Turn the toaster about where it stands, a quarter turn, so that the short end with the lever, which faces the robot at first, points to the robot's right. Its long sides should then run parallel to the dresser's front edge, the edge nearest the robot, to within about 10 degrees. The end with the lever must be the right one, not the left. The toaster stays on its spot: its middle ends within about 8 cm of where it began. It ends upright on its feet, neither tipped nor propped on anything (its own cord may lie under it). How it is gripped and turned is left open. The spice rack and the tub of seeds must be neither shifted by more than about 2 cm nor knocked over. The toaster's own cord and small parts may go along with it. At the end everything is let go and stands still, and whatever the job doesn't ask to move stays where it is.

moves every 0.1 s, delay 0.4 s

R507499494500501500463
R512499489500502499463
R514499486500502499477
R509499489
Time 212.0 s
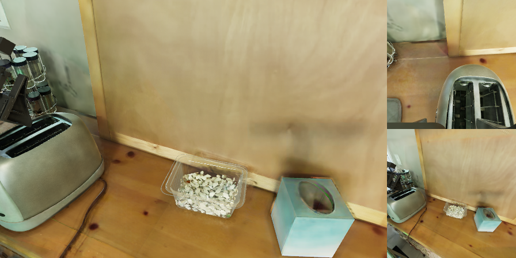C534 R405587378531570564589501455074

R505501491500500500508
R504504493
R505505493
R505506492
R504507493498499501500
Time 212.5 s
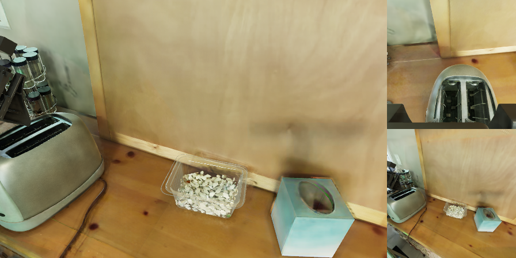C534 R410585374535569563587500451038

R503507492
R503507493
R501508494
R499508496498499502500
R497508498498499502500
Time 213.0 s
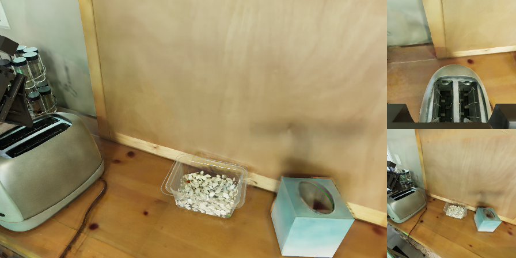C534 R413585372537568563587500450037

R496508498498499502500
R496509498498499502500
R496509498498499502500
R497507498
R498504499
R499502500
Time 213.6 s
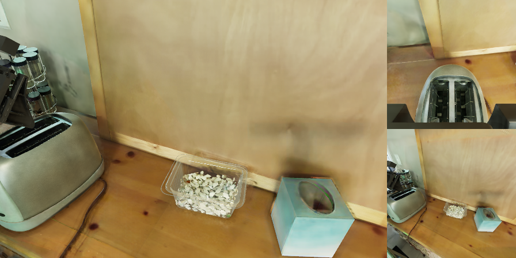C534 R414585371537568563586500450037

R499502500
R499502499
hold
hold
hold
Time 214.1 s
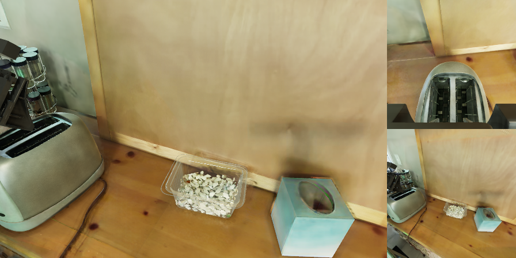C534 R413586371536569563587500450037

hold
R502512502
R504525504
R505533507
R508529511
R510517514504500497500
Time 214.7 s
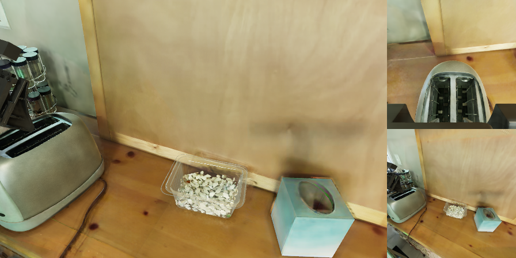C534 R413587370535570563587500451037

R510505514506500496500
R509500513506500496500
R507496510505500496500
R505495507504500497500
R504495505503500498500
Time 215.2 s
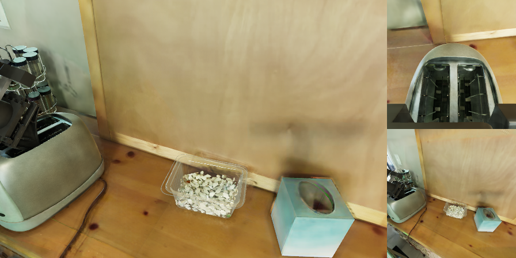C534 R413601370533574559587501451037

R504496504503500498500
R503497504502500498463
R503497504502500498463
R502497503502500499477
R502497503502500499490
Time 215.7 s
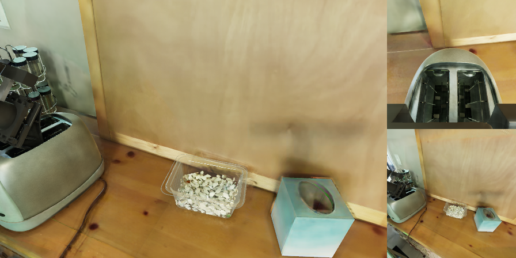C534 R414601372534571561587500451037

R501498503501500499490
R501498503501500499490
R502486503
R502474503
R502474503
R502474503503500499491
R502475502505500497491
R501475503505500497491
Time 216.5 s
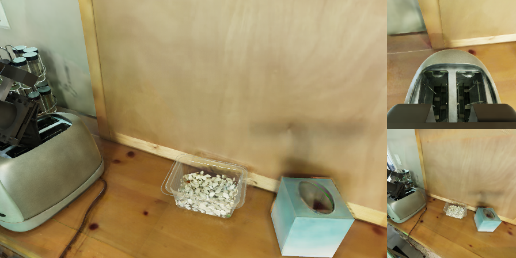C534 R415601372535571561587500450010

R501475504506500497491
R501474504506500497491
R502475505506500497491
R503476507507500496491
R505477509508500495491
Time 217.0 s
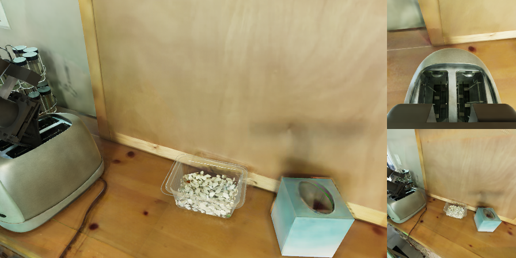C534 R415601372533574558587500451009

R508479512510500494491
R509480513510501494491
R508482513509501494491
R508482513509500494491
R509483512509501494491
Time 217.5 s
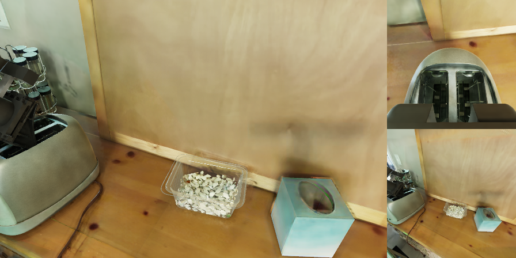C534 R413600370531577556587500451009

R508485510508501495491
R506487509506500496491
R504490506505500497491
R503492504504500497491
R502495503503500498491
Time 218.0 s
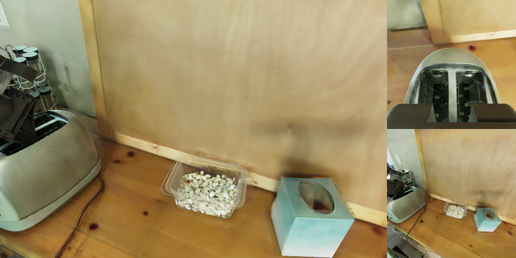C534 R414598371533575558587501451009

R502495503503500498491
R502496502502500498491
R498497502502492498491
R495497502502483499491
R490499502502476499491
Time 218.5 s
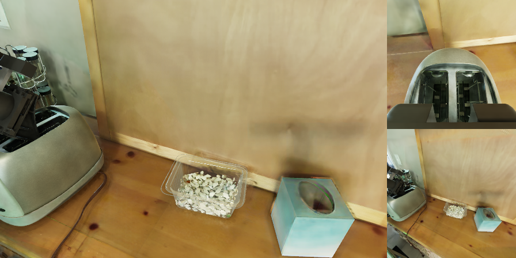C534 R414596372534572560587500450009

R487500502501471499491
R484502501500469499491
R480502501500466500491
R478501502501465501491
R476500503501464502491
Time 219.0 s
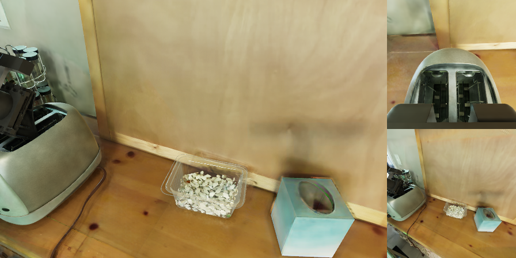C534 R414595372528571565592501460009

R477501505502463503491
R477505506501463504491
R477511506500463506491
R477515505498463507491
R478516504498462508491
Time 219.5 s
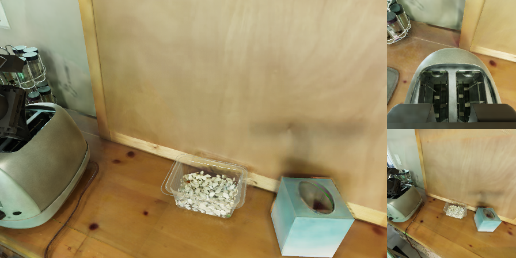C534 R410594369509570571600497491009

R478514504499462509491
R478518504500468510491
R477523503501474511491
R478527503501481513491
R480529503500486515491
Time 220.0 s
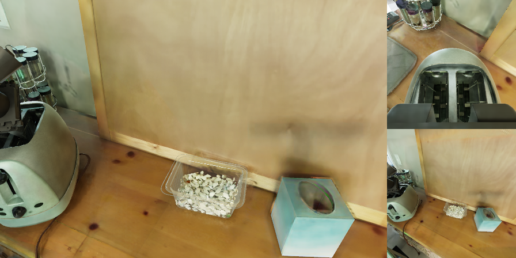C534 R408593369487572568597494525010

R481532503498489517491
R485530505498491517491
R488526507499492516491
R489524508499493516491
R489523508499493516491
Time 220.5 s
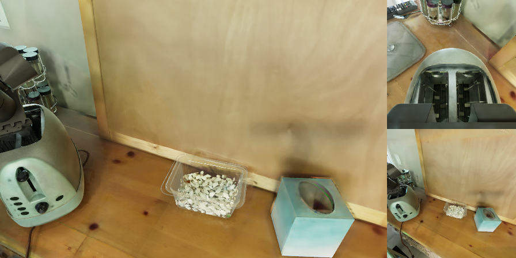C534 R409596370478573565590489543010

R488522508500493516491
R487520508500493515491
R486518506500493515491
R486517506500493514491
R486517506500493514491
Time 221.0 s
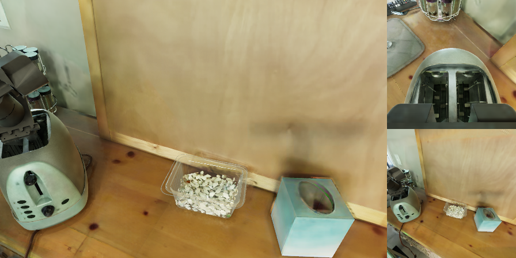C534 R411599371476573564589491544010

R486517505500493514491
R486517505500493514491
R486517505500493514491
R486516504499493513491
R486516502498494511491
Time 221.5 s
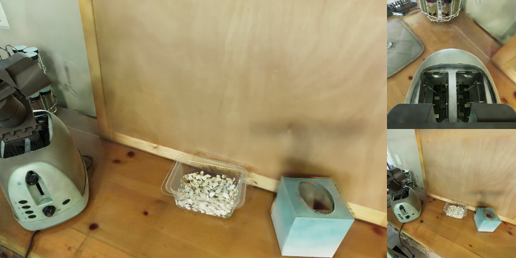C534 R411600372475573564589491544010

R485515500497495510491
R484514499496496509491
R484514499496496509491
R484514499495497509491
R484514499495497509491
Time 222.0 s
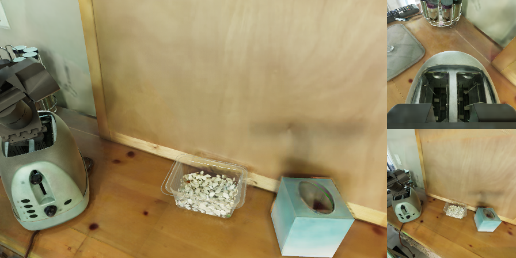C534 R412600373471569566589494546010

R484514499495497509529
R484514499495497509529
R484515499495497509525
R485522487488501510500
R490526481484504510500
R492525480484504509500
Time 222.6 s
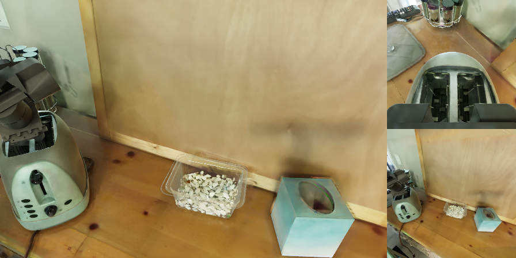C534 R412599375470567568587491548024

R492523480485504508500
R492523480485504508500
R500505481485510508500
R507488481486516509500
R507477482487523508500
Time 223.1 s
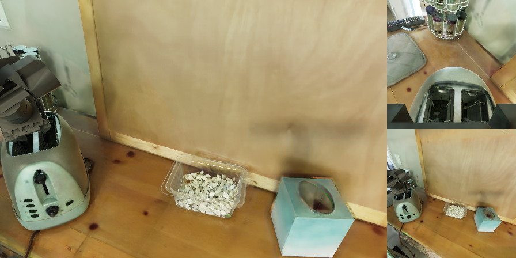C534 R410598378466562570585489551038

R504469483491527505500
R499473482491530505500
R499476483493532503500
R500476486494532502500
R501478489494532501500
R503486489493533503534
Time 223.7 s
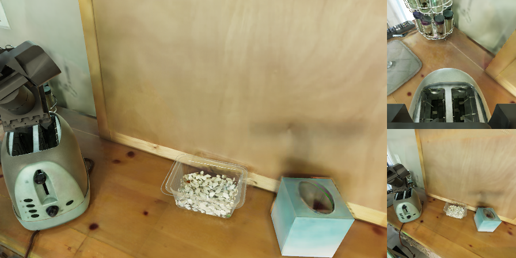C534 R413593377473565571593499537038

R506491490493533503534
R507493489493533503522
R506493488494533502500
R505493487494533502500
R504493486494533502500
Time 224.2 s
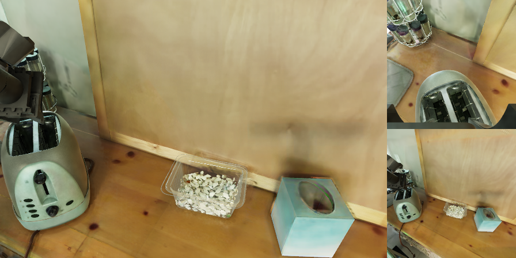C534 R412587376492570571600505506061

R504493486494534502500
R505492486494534502500
R506491486495534502500
R506492485495534503500
R505499484493533504500
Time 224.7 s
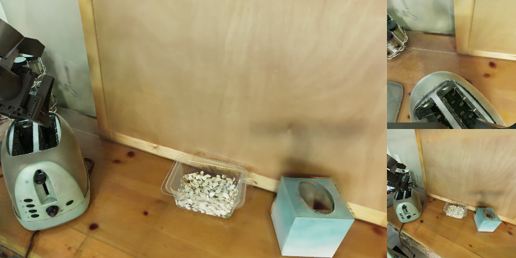C534 R413588377511575565596508474073

R504505484491533506500
R503507484490533506500
R503506482490533506500
R503504481490533505500
R502503480491533504500
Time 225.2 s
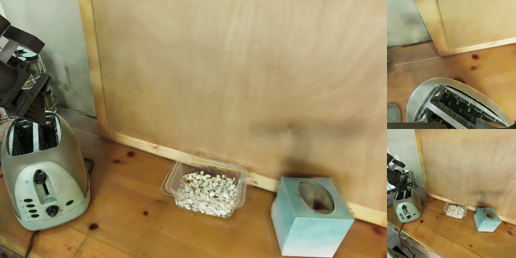C534 R414585378529577557583510445073

R501502480492525503500
R500503479493518502500
R500502480494512501500
R500500482494509500500
R500500484495507500500
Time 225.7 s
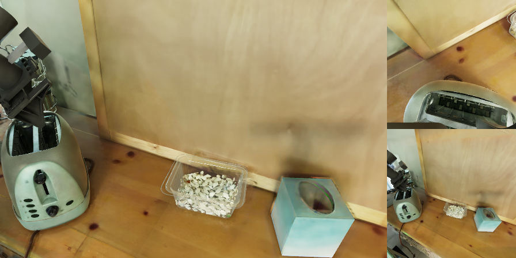C534 R415586378540582541560511421073

R500499485495505499500
R500500487496504500500
R499499491497502500500
R499498495
R500499498
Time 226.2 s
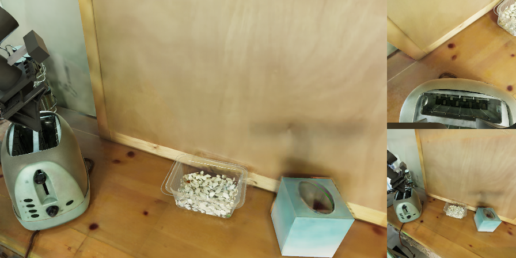C534 R415587376542584535552509415073

hold
hold
hold
R508505508501501500500
R515510514
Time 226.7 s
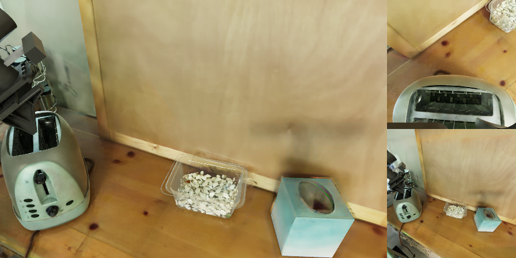C534 R415586373543585530549506413073

R517517516
R518521516
R513520512
R509517509
R505512508503499498500
R504507506504499498500
R503501504505499497500
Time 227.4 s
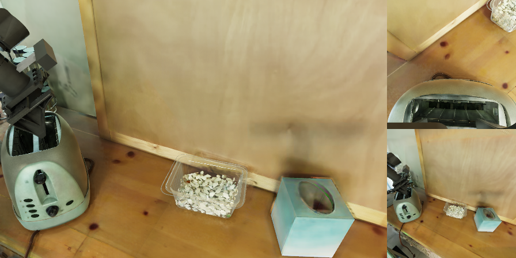C534 R418592376543586528548505412073

R502497503506499497500
R501497503505496497500
R501497503504494498500
R501497505504486498500
R500496506503480499500
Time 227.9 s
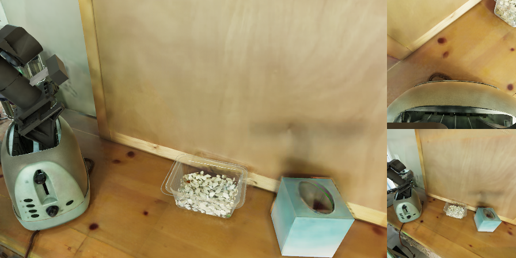C534 R420599377542587526548504412072

R499495506503475499500
R499496508502469498500
R499497510502463497500
R500497512502461496500
R499498514502457495500
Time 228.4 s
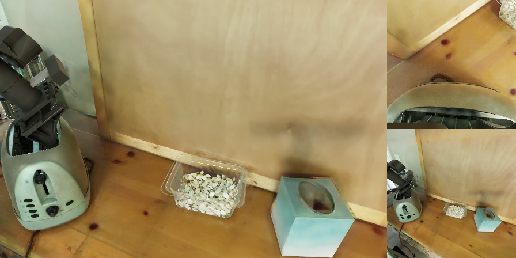C534 R420599377541586531552506415072

R498499515502455495500
R498499516502454494500
R498499517502453494500
R496500518502452494500
R495501518503452494500
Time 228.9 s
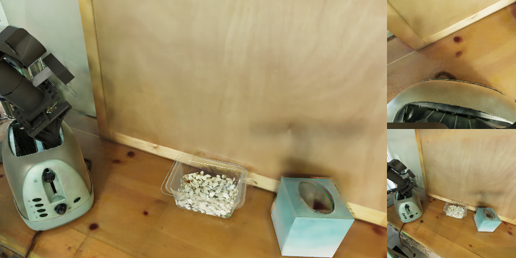C534 R420598377530587540568510427072

R495501517503459494500
R497502517504466494500
R497502516504472494500
R498502515504476494500
R498502514503478494500
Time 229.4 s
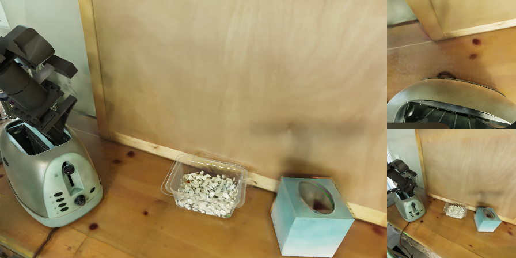C534 R419598378516587547586511451071

R499502513503479494500
R499502511502481495500
R499502510502484495500
R500502508501486495500
R500502506501489496500
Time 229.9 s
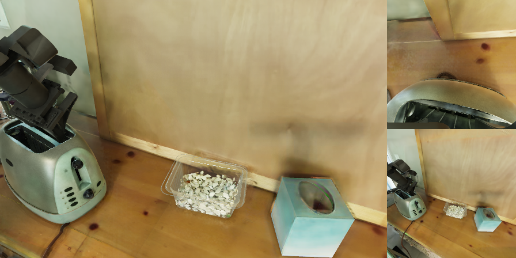C534 R419598379510586550592511461071

R500502505500491496500
R501503504500492496500
R501503503500494497500
R501503501499495497500
R501503500499497498500
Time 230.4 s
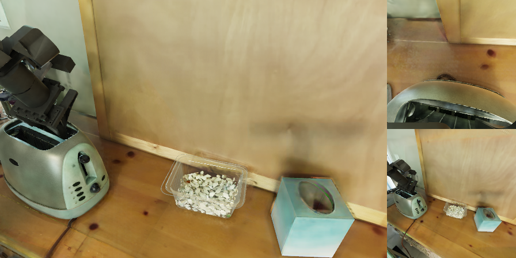C534 R419598381507585553595511470070

R501503500499497498500
R501503500499497498500
R501503500499498498500
R501503500499498498500
R501503500499498498500
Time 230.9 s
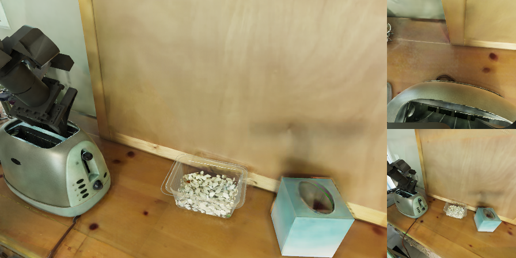C534 R418598382506584554596510474070

R501503500499497498500
R501503500499498498500
R501503500499497498500
R501503500499498498500
R501503500499498498500
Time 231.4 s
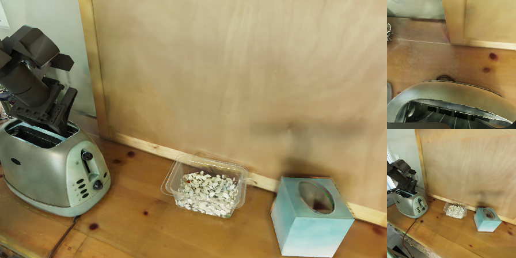C534 R418598382506584554596510474070

R501502500499506498500
R502500499498514498500
R501485496498516498500
R500469493499518499500
R497450486506518498500
R498435477513520495500
R500451471510521497500
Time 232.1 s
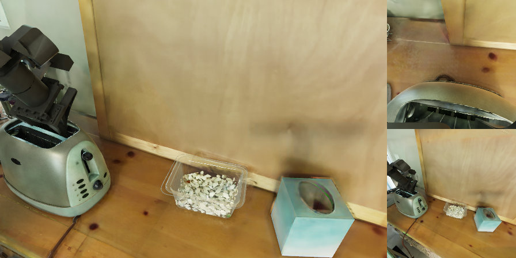C534 R418598382508585553596508473070

R500466471506520500500
R501479473502520503500
R503489476500520505500
R504491476499520505500
R504492477499519505500
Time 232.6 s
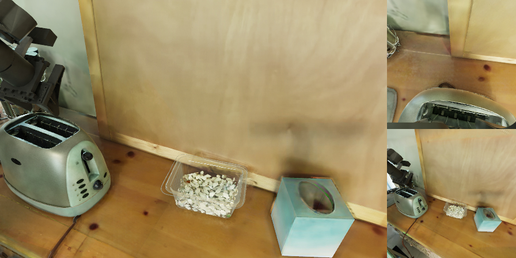C534 R416584384514579560597503474071

R503491479500518504500
R502491484501515504500
R499492490502512503500
R497496497502508503500
R498500501502505504500
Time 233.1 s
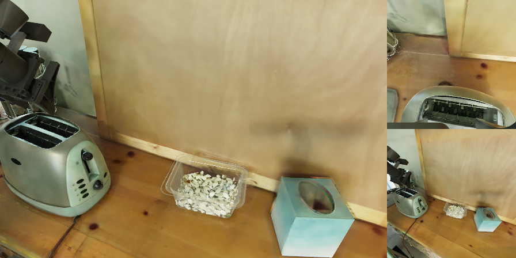C534 R416582381517579559595503469071

R499503503501503503500
R499504503
R500504503
R500504503
R500502503
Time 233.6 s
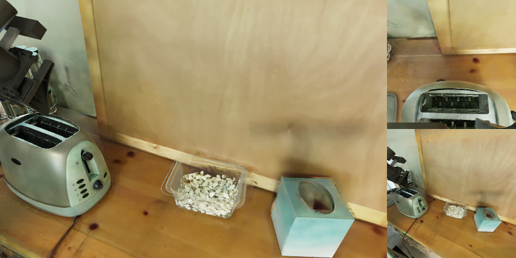C534 R417579377523578558591504459071

R501500503
R501498503
R501498503
R500498502
R501498501
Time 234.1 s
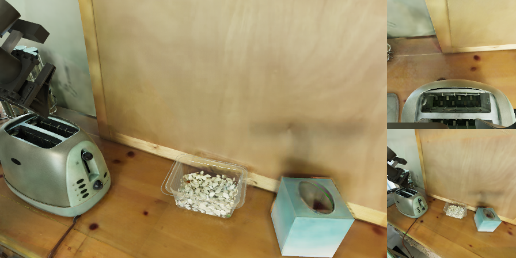C534 R416581377522580557590506457071

hold
hold
hold
hold
hold
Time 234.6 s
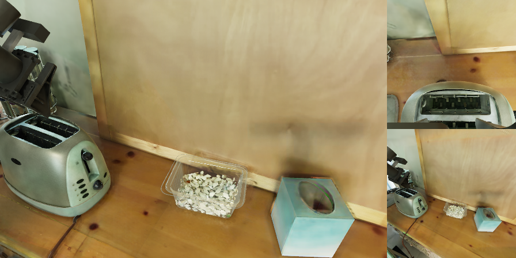C534 R417580378522579558590506458071

hold
hold
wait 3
R499502500
hold
hold
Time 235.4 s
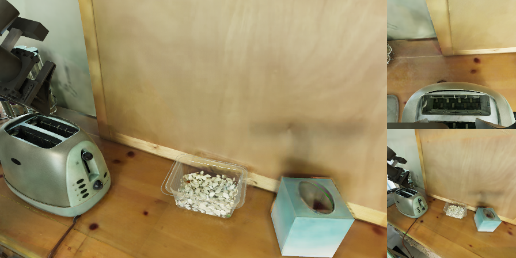C534 R417580378522578558591505458071

done
